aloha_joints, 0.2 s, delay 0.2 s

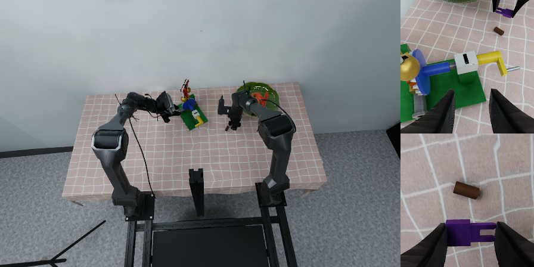R joints 15 110 -73 1 55 -62, 350 -190 59, 1 0 -100, 98 -22 1, 43. L joints -5 109 -74 -63 60 106, 385 89 163, 16 -75 -64, -98 -21 0, 29. Camera -187 8 1011, 46 -2 -89, -8 -100 -2
[-0.079, 1.903, -1.285, -1.098, 1.040, 1.849, 0.29, 0.264, 1.922, -1.277, 0.014, 0.960, -1.083, 0.43]

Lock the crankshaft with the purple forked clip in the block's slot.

[-0.079, 1.903, -1.285, -1.098, 1.040, 1.849, 0.30, 0.164, 1.936, -1.306, 0.018, 0.978, -0.845, 0.00]
